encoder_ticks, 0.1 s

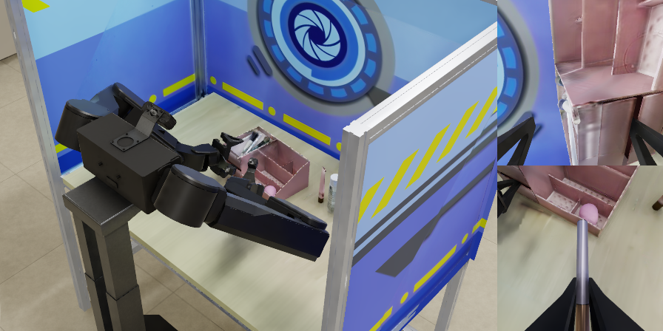R joints -50 25 93 -113 -56 -66 41, 404 -30 115, 60 26 -76, 40 -91 0, 12. L joints 58 -38 -109 83 -11 27 -40, 541 169 102, 94 -19 -30, -30 5 -95, 97. Camera -744 -1095 1513, 57 53 -63, 69 -73 0
1477,2336,3108,761,1407,1299,2515,12,2713,1617,807,2997,1924,2353,1587,97

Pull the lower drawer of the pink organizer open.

1477,2336,3108,761,1407,1299,2515,5,2708,1621,806,2983,1935,2353,1607,97
